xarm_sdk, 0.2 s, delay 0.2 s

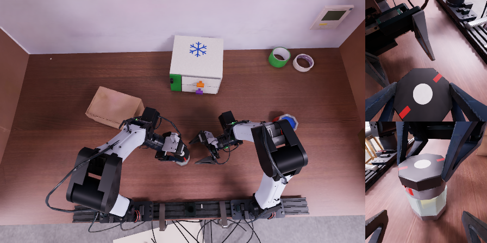R 218 -19 52, -28 92 -29, 96 24 -16, 87. L 207 36 89, -27 -79 -55, -95 30 3, 58. Camera 29 34 894, 36 -1 -93, -2 -100 0
right.set_servo_cartesian([218.0, -18.8, 51.6, -151.9, -70.8, 77.3])
right.set_gripper_position(792)
left.set_servo_cartesian([206.5, 35.6, 89.0, 176.8, -56.8, -104.6])
left.set_gripper_position(523)

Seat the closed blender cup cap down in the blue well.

right.set_servo_cartesian([230.1, -25.4, 102.4, -116.9, -63.7, 30.1])
right.set_gripper_position(850)
left.set_servo_cartesian([207.2, 35.8, 92.4, 176.7, -57.2, -104.4])
left.set_gripper_position(359)
